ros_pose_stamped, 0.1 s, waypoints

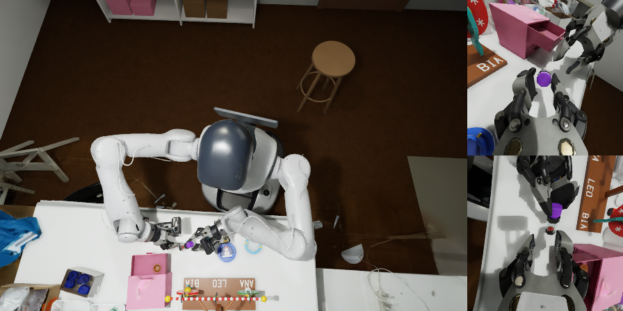R 385 -176 101, 2 64 -77, 87 36 32, 41. L 382 -108 96, 66 -73 -19, -68 -68 29, 27. Camera 328 77 1340, -31 -8 -95, -25 97 0
right_pose: {position: {x: 0.3849, y: -0.1762, z: 0.1010}, orientation: {x: -0.480, y: -0.808, z: -0.299, w: 0.165}}
right_gripper: {position: 0.0408}
left_pose: {position: {x: 0.3819, y: -0.1085, z: 0.0963}, orientation: {x: 0.743, y: -0.208, z: 0.536, w: 0.342}}
left_gripper: {position: 0.0275}

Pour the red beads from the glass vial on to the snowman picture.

right_pose: {position: {x: 0.3926, y: -0.1698, z: 0.0961}, orientation: {x: -0.516, y: -0.782, z: -0.306, w: 0.166}}
right_gripper: {position: 0.0411}
left_pose: {position: {x: 0.3755, y: -0.1054, z: 0.0909}, orientation: {x: 0.717, y: -0.199, z: 0.560, w: 0.365}}
left_gripper: {position: 0.0000}
